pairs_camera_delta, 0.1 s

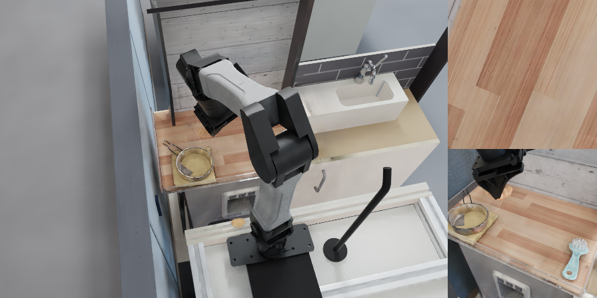R -35 -50 986, 21 27 94, 55 76 -34, 24. Camera 903, 1 -52 -85

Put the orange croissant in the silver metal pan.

position x=-2 y=-5 z=-8 rotation rx=+1.5 ry=-0.5 rz=-0.2 grip=-24
